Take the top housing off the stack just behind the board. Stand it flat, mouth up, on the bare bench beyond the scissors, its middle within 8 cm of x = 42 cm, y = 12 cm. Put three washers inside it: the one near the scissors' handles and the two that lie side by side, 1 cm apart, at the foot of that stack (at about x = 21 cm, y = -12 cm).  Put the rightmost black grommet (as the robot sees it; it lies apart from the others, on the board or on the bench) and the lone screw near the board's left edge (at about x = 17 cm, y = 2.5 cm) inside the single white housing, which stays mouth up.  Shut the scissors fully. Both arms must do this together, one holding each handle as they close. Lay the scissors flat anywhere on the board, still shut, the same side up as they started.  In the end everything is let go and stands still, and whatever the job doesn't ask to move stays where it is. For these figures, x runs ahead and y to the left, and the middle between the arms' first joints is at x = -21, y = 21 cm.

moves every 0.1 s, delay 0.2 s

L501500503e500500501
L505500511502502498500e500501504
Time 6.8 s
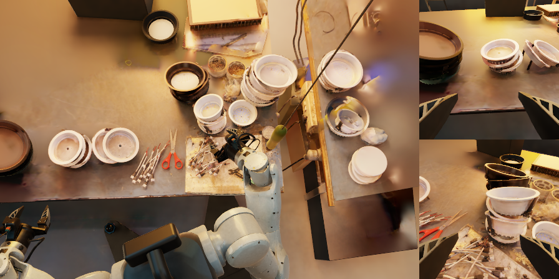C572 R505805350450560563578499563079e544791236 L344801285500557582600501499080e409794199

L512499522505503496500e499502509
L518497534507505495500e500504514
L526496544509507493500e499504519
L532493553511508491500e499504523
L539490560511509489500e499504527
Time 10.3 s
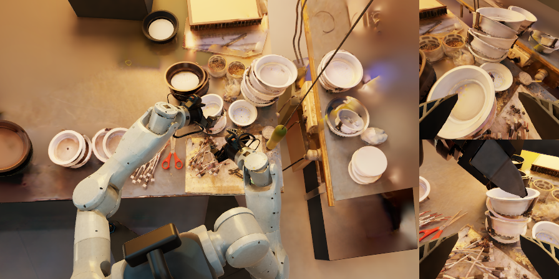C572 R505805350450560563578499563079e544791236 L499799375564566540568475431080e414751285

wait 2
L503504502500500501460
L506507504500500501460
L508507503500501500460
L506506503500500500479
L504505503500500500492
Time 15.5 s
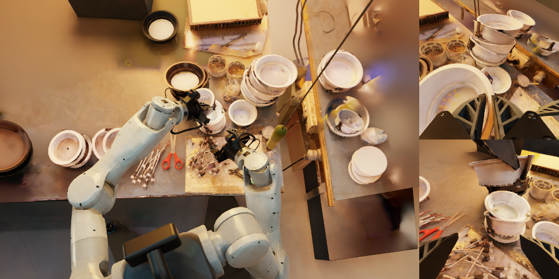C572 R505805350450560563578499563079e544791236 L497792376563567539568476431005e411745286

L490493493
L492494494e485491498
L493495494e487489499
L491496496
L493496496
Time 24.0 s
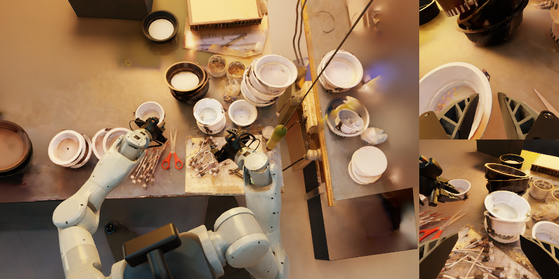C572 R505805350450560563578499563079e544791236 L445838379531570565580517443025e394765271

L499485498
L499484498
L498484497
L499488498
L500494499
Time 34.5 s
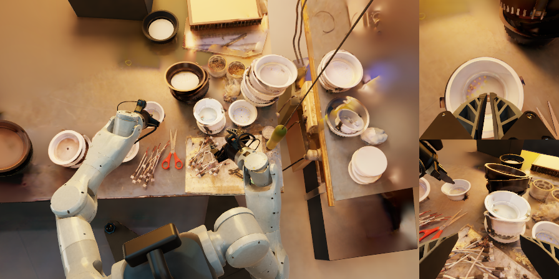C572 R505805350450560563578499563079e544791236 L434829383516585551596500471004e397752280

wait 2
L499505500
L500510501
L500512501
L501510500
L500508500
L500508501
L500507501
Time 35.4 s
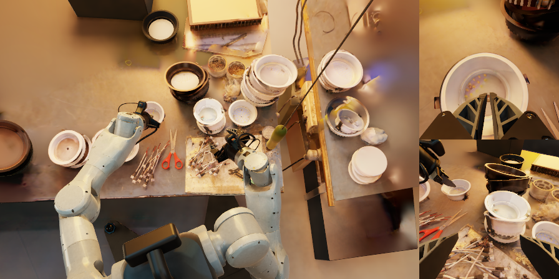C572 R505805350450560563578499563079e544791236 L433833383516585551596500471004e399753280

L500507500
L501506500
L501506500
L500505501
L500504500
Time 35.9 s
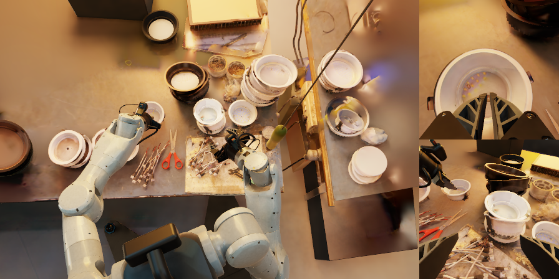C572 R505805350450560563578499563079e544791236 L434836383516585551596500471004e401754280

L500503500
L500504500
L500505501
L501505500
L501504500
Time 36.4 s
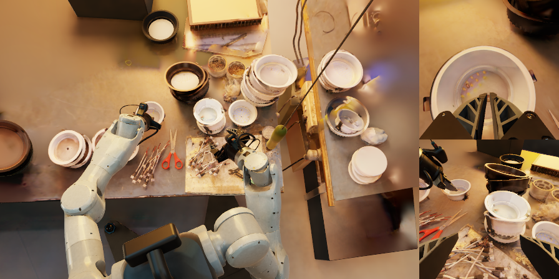C572 R505805350450560563578499563079e544791236 L433838383516585551596500471004e403755280

L500505500
L500505501
L500505500
L500503500
hold
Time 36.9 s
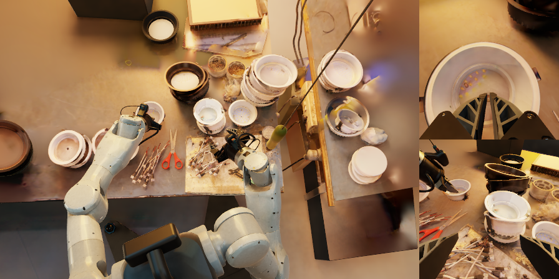C572 R505805350450560563578499563079e544791236 L434841384516585551596500471004e405756281

hold
hold
hold
L501500500500500500514
L501500500500500500509
hold
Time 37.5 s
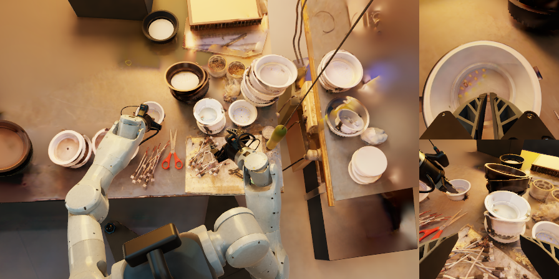C572 R505805350450560563578499563079e544791236 L434841383516585551596500471006e405756281

hold
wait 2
L500494500500500500505
L500488499500500500505
L499483500
L499483501
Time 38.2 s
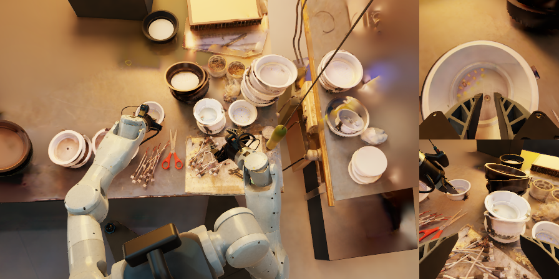C572 R505805350450560563578499563079e544791236 L434840383516585551596500471016e404756281

L500484501
L500484500
L500483500
L500487501
L500493501
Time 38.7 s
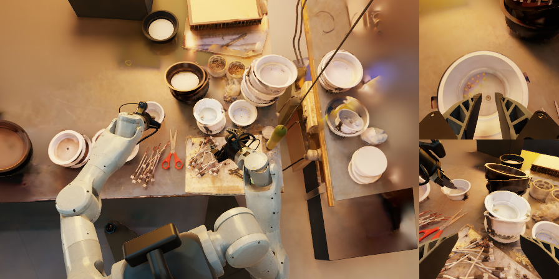C572 R505805350450560563578499563079e544791236 L434833383516585551596500471017e400753280

L499497500
L499498500
L499498501
hold
hold
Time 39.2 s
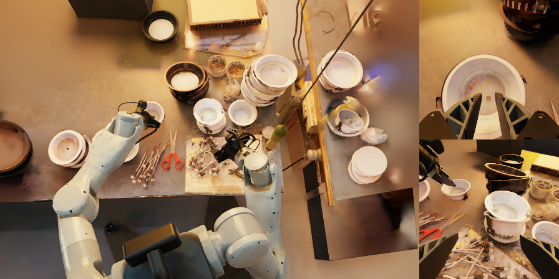C572 R505805350450560563578499563079e544791236 L434831383516585551596500470017e398752280

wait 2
Le499500500
L500498500501503499500e495500498
L499495499503506497500e488500494
L497491498505508495500e481501490
L497489495506510494500e477501487
L497488490506513494500e475501484
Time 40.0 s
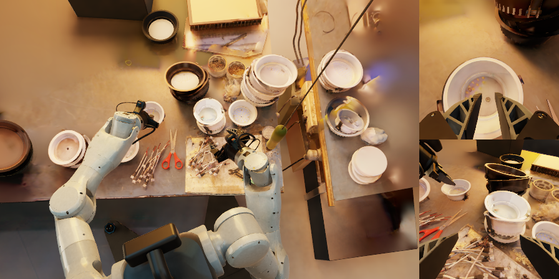C572 R505805350450560563578499563079e544791236 L434829383522582552593498464017e395752278

L497486484507516495500e472501481
L496484478507518495500e470500478
L496484469506520496500e470500475
L493485462505522498500e471499473
L491487455504523500500e473498472
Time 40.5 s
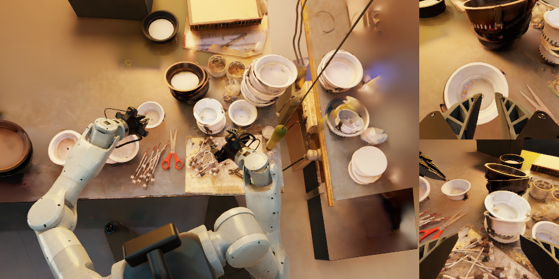C572 R505805350450560563578499563079e544791236 L432821375545573552579495438017e381752269

L488489451503522501500e474496471
L486492447501522503500e477496471
L483496447500521505500e480496472
L482498449499519505500e483495474
L482500453498516505500e486495477
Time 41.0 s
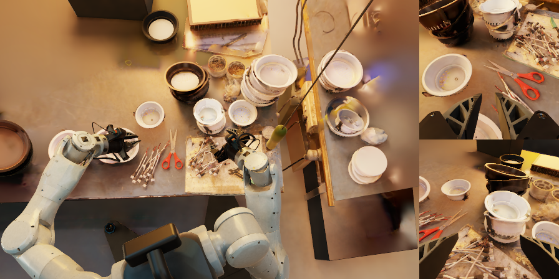C572 R505805350450560563578499563079e544791236 L426815349561572532546500411017e368750254

L484500461498513505500e489496480
L487500471498510504500e493498486
L493500483499506503500e496499491
L498501494e498499496
L501501498
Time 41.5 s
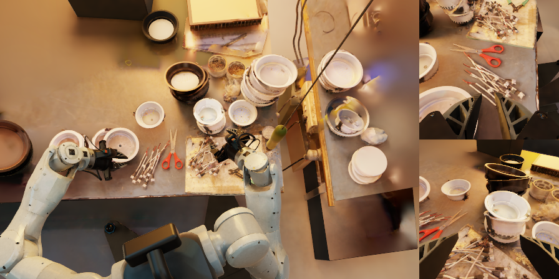C572 R505805350450560563578499563079e544791236 L417815329560579514523500403017e362748245

hold
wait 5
R498503500e499501501
R494511500498499499500e495503503
R488521499496497497500e489507506
R480528498495496497500e484509509
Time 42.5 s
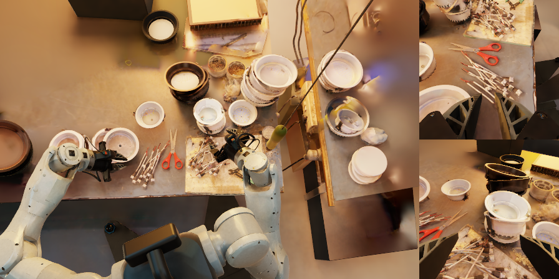C572 R505806350450560562578499563079e543791237 L417815328560579513522500402017e362748244

R472532497494494497500e480510511
R467534496493493496500e477511513
R464532495493492495500e476511514
R462529493493491495500e476509514
R463524494495492495500e477508513
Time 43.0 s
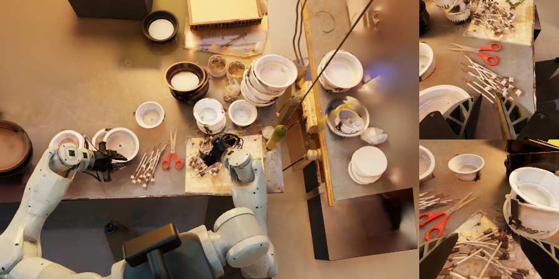C572 R493823348451571550571499571079e535795241 L417815328560579513522500402017e362748244

R467519494496493496500e480506511
R473513494497493497500e484504509
R483507497498496498500e490502506
R492501500e495501503
R498499501
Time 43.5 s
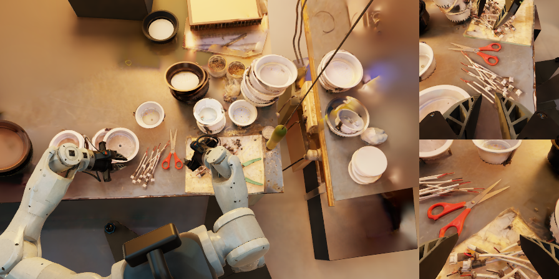C572 R478834344452580537561500579079e526798246 L417815328560579513522500402017e362748244

hold
hold
hold
R500505500500500500460
R500509500500500500460
R500511500500500500460
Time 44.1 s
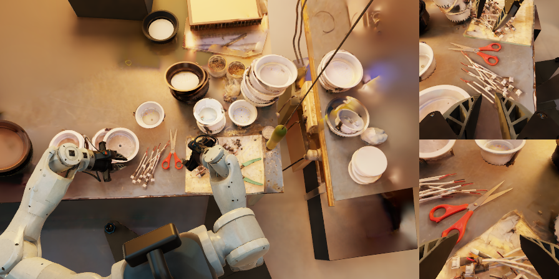C572 R477834344452580536560500580072e525798247 L417815328560579513522500402017e362748244

R500512499500500500468e486500495
R501512499500500500480e484500494
R498511499499500501493
R499506500
R500505501
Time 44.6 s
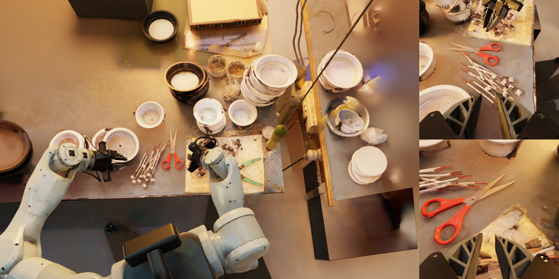C572 R477840344452580536560500580015e520798245 L417815328560579513522500402017e362748244

R500505501
R500506501e490500497
R500503501e490500498
R498503500
R499504500
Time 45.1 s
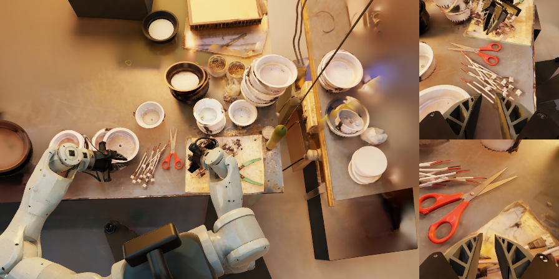C572 R477843344452580536560500580015e518798244 L417815328560579513522500402017e362748244

R500505501
R500505501
R500503500
R500503499
R501503499
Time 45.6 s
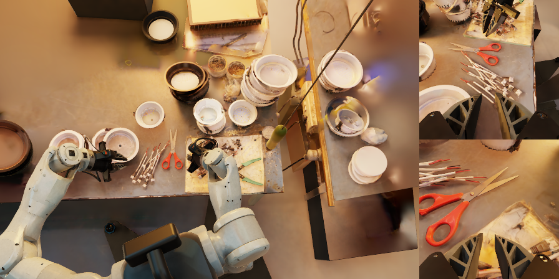C572 R476844345452580536560500580015e517798244 L417815328560579513522500402017e362748244

R501503499
R501503499
R501503499
R501503499
R501503499
R501503499
R501503499
R501503499
R501503499
R501503499
R501502499
R501501499
R501501499500500500495
R501501499500500500495
R501501499500501500495
R502501499500501500495
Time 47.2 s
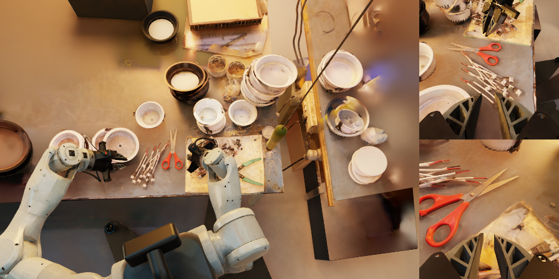C572 R476844345451579536560500580012e516798244 L417815328560579513522500402017e362748244

R502501500500500499495
R502501500500500499495
hold
hold
hold
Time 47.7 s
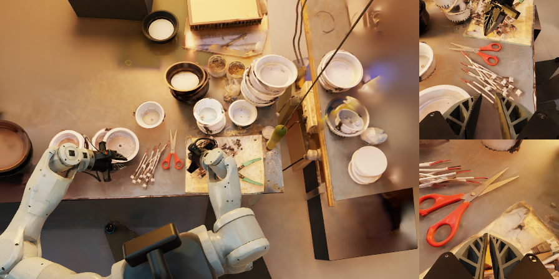C572 R476844345451579536560500580001e517798244 L417815328560579513522500402017e362748244

R501500500500500500508
R501494500
R502488499
R500483500
R499483500
R497489500
R497494500
R497497500
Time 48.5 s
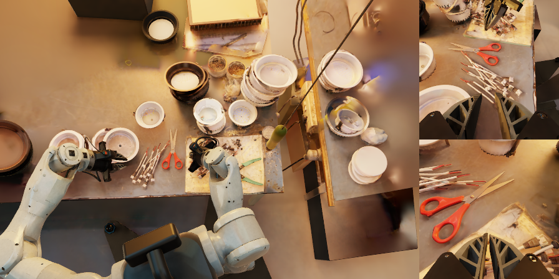C572 R478840344452580536560500580002e518798244 L417815328560579513522500402017e362748244

R497497500
R496497500
R496497500
R497498500
R498498500
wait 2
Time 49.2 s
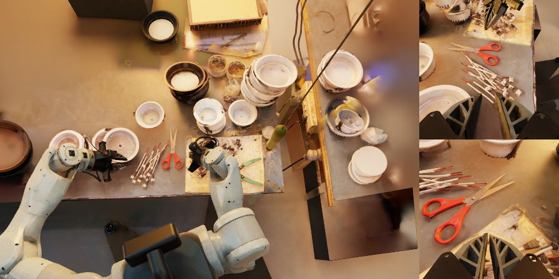C572 R477839344452580536560500580002e518798244 L417815328560579513522500402017e362748244

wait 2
R508496504500507500500
R517492507500514501500
R523490508501518501500
R514495504500511500500e489498492 Le500500499
R513495504500510500500e489498494
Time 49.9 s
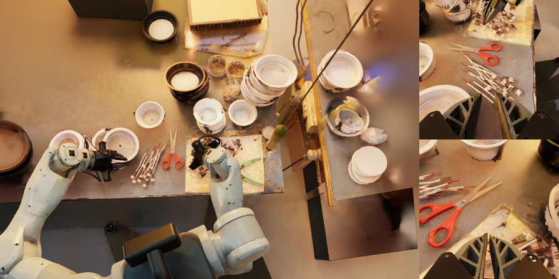C572 R482836347456579543570500572002e516798243 L417815328560579513522500402017e362748244

R511497504500508500500e498499496 Le500500499
R517494507502510499500
R515497505501507498500e502499497 Le500500499
R506500500500503500500e508500499 Le500500499
R515497505501508499500
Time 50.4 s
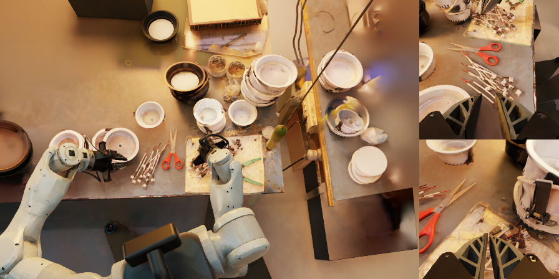C572 R488833350465578551581498558002e512797241 L417815328560579513522500402017e362748244

R516498504500508498500e498499498 Le500500499
R520497508502507497500
R515498507502505497500e501500501 Le500500499
R521497509502506496500
R526497511502507495500
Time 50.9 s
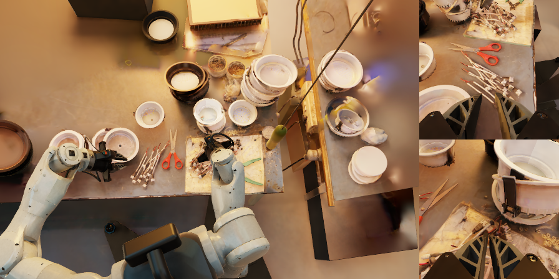C572 R495832352473578556587495549002e513797240 L417815328560579513522500402017e362748244

R532498515503506493500
R532501516504502491500
R534502517504501489500e498502509
R534501519503502489500e495502514
R528498522503502491500
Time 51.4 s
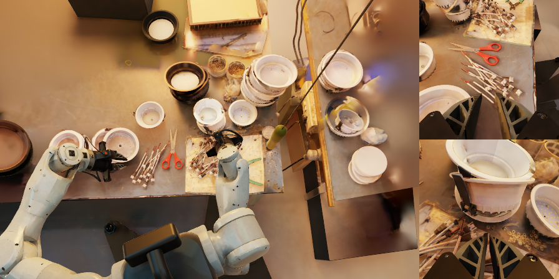C572 R509831359487577562589482542002e514798243 L417815328560579513522500402017e362748244

R529497523503501490500
R530495525502503489500
R528494527501504490500e493502527
R525492529502503491500e488501529
R519496530501504494500
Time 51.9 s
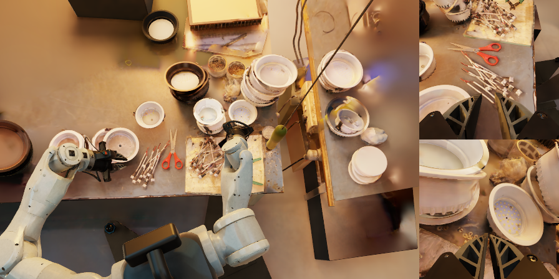C572 R525831370504576565585464537002e516799252 L417815328560579513522500402017e362748244

R519500531499504494500
R514499522499502496500
R508503518498501498500e488497522
R506511517496501499500e484495524
R499507513
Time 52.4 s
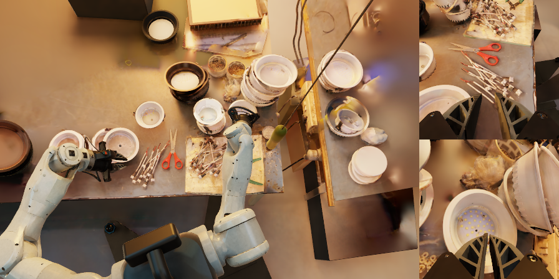C572 R534831382515575564583455534002e514799266 L417815328560579513522500402017e362748244

R499506511498501502500
R502510510497501501500
R502510509497501501500e492496515
R502505507e489496511
R498505506499500502500
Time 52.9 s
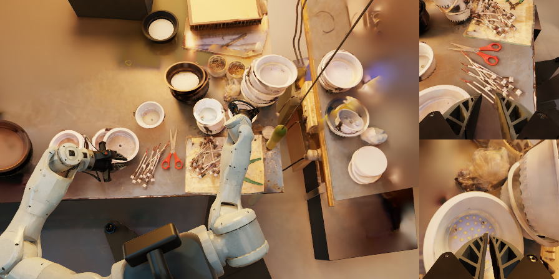C572 R534836388515579559583458536002e510797274 L417815328560579513522500402017e362748244

R499506505
R502505504499501501500
R502504504498501500500
R502503504e493496508
R502503504499500500500e492496507
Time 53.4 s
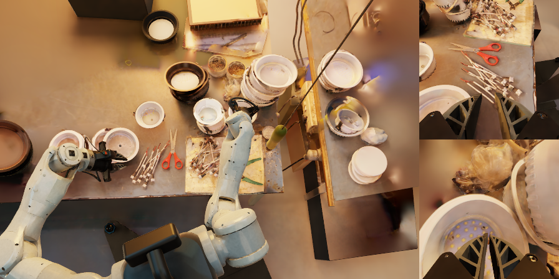C572 R534839391513581557584461536002e507796278 L417815328560579513522500402017e362748244

R498504503
R499503502
R501502501
hold
hold
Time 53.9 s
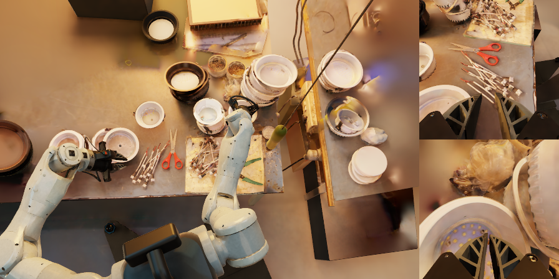C572 R534840392513582556584461537002e506795281 L417815328560579513522500402017e362748244

hold
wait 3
R501500500500500501514
R500500500500500501512
R500500500499500500506
hold
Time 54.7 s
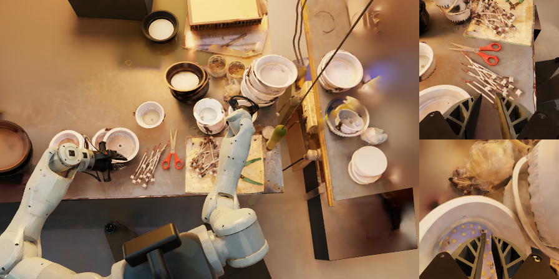C572 R534840392513582556585462537010e506795281 L417815328560579513522500402017e362748244

hold
hold
R501493494502501499511
R502486489504502499511
R502482482506503498507
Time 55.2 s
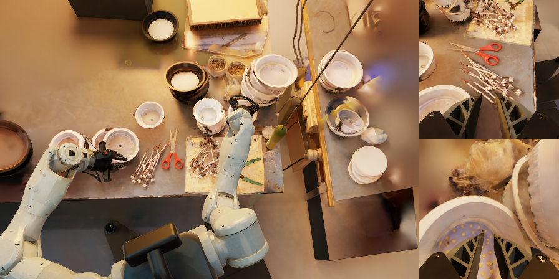C572 R534839392513582556585461536015e505795280 L417815328560579513522500402017e362748244

R503478478508503497500
R502483480506503498500
R501490484504502498500
R499496491
R498500496
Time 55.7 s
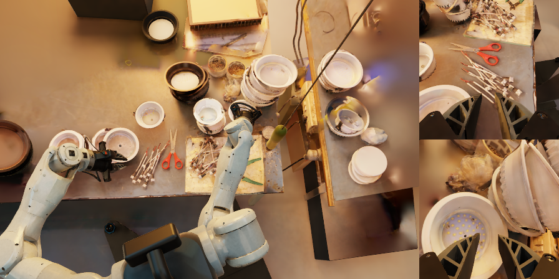C572 R536829385519574565585454527023e502797270 L417815328560579513522500402017e362748244

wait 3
Re501500500
R499498502502500500500e501500500
R499495506504500500500e502501499
R499491510506500500500e503501499
R498488512508500500500e504501499
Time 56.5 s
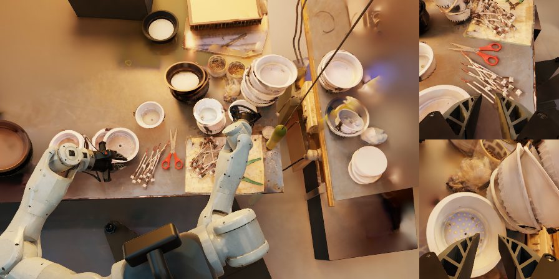C572 R536828384520572567585453525023e501797268 L417815328560579513522500402017e362748244

R498486514509500501500e505501498
R498484514511501501500e506502497
R498481515513502501500e506502496
R497481514513502502500e506502495
R499479513513503503500e507502496
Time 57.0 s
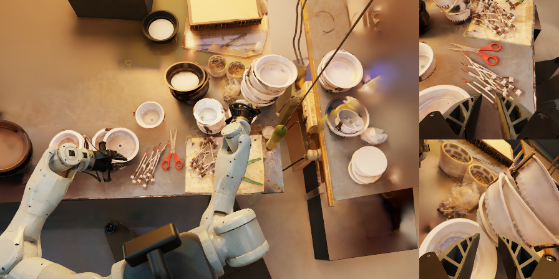C572 R534820391520559578586451515023e503798267 L417815328560579513522500402017e362748244

R500478511514504503500e508502495
R501478508514506504500e508502494
R503481505513507506500e508502494
R505482503513508507500e509502495
R507486499512509508500e509502494
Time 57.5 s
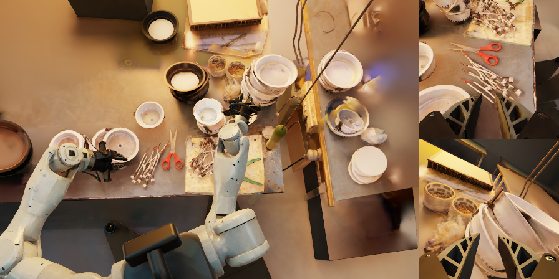C572 R533808397524538589590457495023e507798264 L417815328560579513522500402017e362748244

R508490496510510510500e509501494
R511496492508511511500e510501494
R511500490507512511500e510501494
R512507486504513511500e509501494
R512513484502513512500e509501494
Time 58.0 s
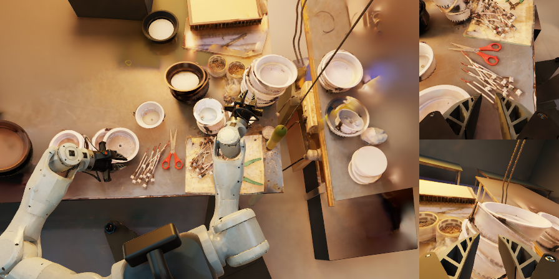C572 R538802396536526590593478470023e511799261 L417815328560579513522500402017e362748244

R511518481500514512500e509501494
R510522478498514511500e509500494
R507526476496513511500e509500494
R506529474495512511500e509500494
R504530473494511511500e508500494
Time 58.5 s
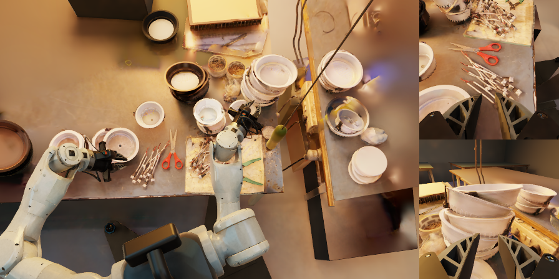C572 R543811386551535578584499446023e515799258 L417815328560579513522500402017e362748244

R502531471492511510500e508500495
R500529472491510508500e507500496
R498527473491509507500e507500497
R497524473491508507500e506500496
R497522475491506506500e505500496
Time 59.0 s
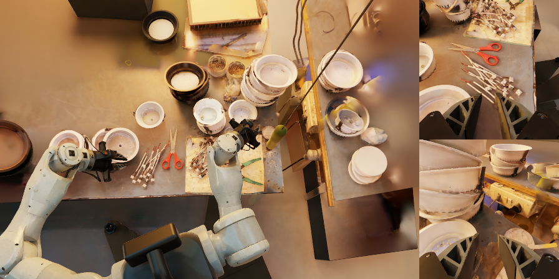C572 R544827371557555561570505429023e518799256 L417815328560579513522500402017e362748244

R497517479493505504500e505500497
R497514482494504503500e504500498
R498510487495503503500e503500498
R500505493497502501500e502500499
R500501498e501500499
